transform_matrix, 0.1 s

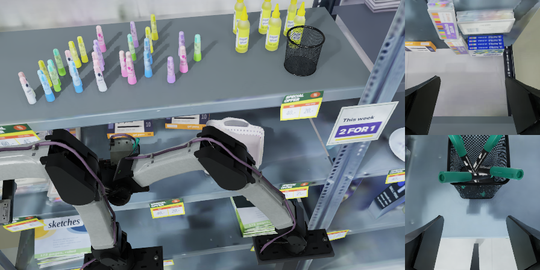R 228 220 85, 87 3 -49, 1 -100 -4, 86. L 112 506 232, 46 0 -89, 2 100 1, 87. Camera -493 76 997, 69 -8 -72, -11 -99 0
right matrix: 0.492 0.008 0.870 0.228 -0.032 -0.999 0.027 0.220 0.870 -0.041 -0.491 0.085; gripper: 0.086
left matrix: -0.886 0.019 0.464 0.112 0.024 1.000 0.004 0.506 -0.463 0.014 -0.886 0.232; gripper: 0.087

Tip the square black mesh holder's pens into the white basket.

right matrix: 0.504 0.006 0.864 0.234 0.013 -1.000 -0.001 0.214 0.864 0.012 -0.504 0.070; gripper: 0.087
left matrix: -0.886 0.020 0.464 0.112 0.024 1.000 0.004 0.506 -0.464 0.014 -0.886 0.232
